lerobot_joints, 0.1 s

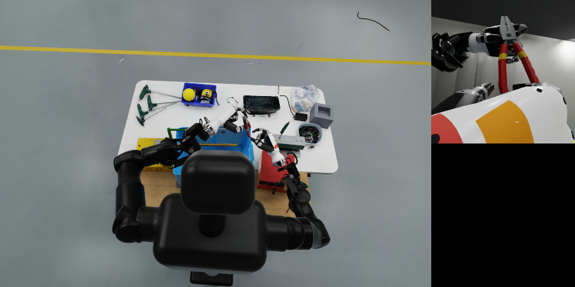R joints 10 -19 67 80 -54 10 27, 435 -148 325, 9 83 55, 98 -17 9, 24, tips -40 128 184, -44 174 203, -47 126 145, -65 132 133, -87 137 128. L joints -66 13 -29 -95 70 16 35, 442 -109 415, 2 -97 -25, 93 -8 35, 27, tips 36 107 197, 39 169 208, 41 119 149, 61 124 139, 84 127 136. Camera -169 -10 1284, 50 2 -87, 6 -100 2
{"right_j1.pos": 10.0, "right_j2.pos": -19.2, "right_j3.pos": 66.7, "right_j4.pos": 79.7, "right_j5.pos": -53.6, "right_j6.pos": 9.5, "right_j7.pos": 26.9, "right_grip.pos": 25, "right_thumb_x.pos": -40.5, "right_thumb_y.pos": 128.2, "right_thumb_z.pos": 184.3, "right_index_x.pos": -43.7, "right_index_y.pos": 174.4, "right_index_z.pos": 202.6, "right_middle_x.pos": -46.5, "right_middle_y.pos": 125.7, "right_middle_z.pos": 145.0, "right_ring_x.pos": -65.0, "right_ring_y.pos": 131.7, "right_ring_z.pos": 132.8, "right_little_x.pos": -87.4, "right_little_y.pos": 136.8, "right_little_z.pos": 128.4, "left_j1.pos": -65.9, "left_j2.pos": 13.4, "left_j3.pos": -28.6, "left_j4.pos": -95.2, "left_j5.pos": 70.4, "left_j6.pos": 16.2, "left_j7.pos": 35.0, "left_grip.pos": 27, "left_thumb_x.pos": 36.1, "left_thumb_y.pos": 106.5, "left_thumb_z.pos": 196.5, "left_index_x.pos": 38.8, "left_index_y.pos": 168.8, "left_index_z.pos": 208.4, "left_middle_x.pos": 41.2, "left_middle_y.pos": 119.2, "left_middle_z.pos": 149.2, "left_ring_x.pos": 61.4, "left_ring_y.pos": 124.0, "left_ring_z.pos": 139.4, "left_little_x.pos": 84.2, "left_little_y.pos": 126.9, "left_little_z.pos": 136.5}

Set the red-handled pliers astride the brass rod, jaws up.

{"right_j1.pos": 9.4, "right_j2.pos": -18.9, "right_j3.pos": 68.2, "right_j4.pos": 78.4, "right_j5.pos": -54.7, "right_j6.pos": 11.6, "right_j7.pos": 27.4, "right_grip.pos": 32, "right_thumb_x.pos": -40.4, "right_thumb_y.pos": 128.4, "right_thumb_z.pos": 184.2, "right_index_x.pos": -43.8, "right_index_y.pos": 174.1, "right_index_z.pos": 202.5, "right_middle_x.pos": -46.5, "right_middle_y.pos": 125.7, "right_middle_z.pos": 145.0, "right_ring_x.pos": -65.0, "right_ring_y.pos": 131.7, "right_ring_z.pos": 132.8, "right_little_x.pos": -87.4, "right_little_y.pos": 136.8, "right_little_z.pos": 128.4, "left_j1.pos": -65.9, "left_j2.pos": 13.4, "left_j3.pos": -28.6, "left_j4.pos": -95.2, "left_j5.pos": 70.4, "left_j6.pos": 16.2, "left_j7.pos": 35.0, "left_grip.pos": 0, "left_thumb_x.pos": 36.1, "left_thumb_y.pos": 106.5, "left_thumb_z.pos": 196.5, "left_index_x.pos": 38.8, "left_index_y.pos": 168.9, "left_index_z.pos": 208.4, "left_middle_x.pos": 41.2, "left_middle_y.pos": 119.2, "left_middle_z.pos": 149.2, "left_ring_x.pos": 61.4, "left_ring_y.pos": 124.0, "left_ring_z.pos": 139.4, "left_little_x.pos": 84.2, "left_little_y.pos": 126.9, "left_little_z.pos": 136.5}
